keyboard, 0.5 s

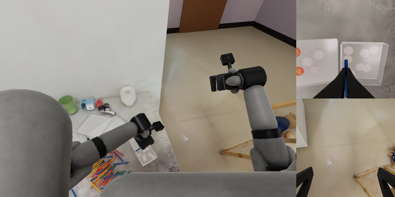R 346 426 526, 15 66 74, 97 -23 1, 89. L -11 683 349, 12 99 9, 53 1 -85, 3. Base. Camera 749, 1 71 70, 100 -1 0

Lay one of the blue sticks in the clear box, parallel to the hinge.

L> d2 f9 w2 e1 x3
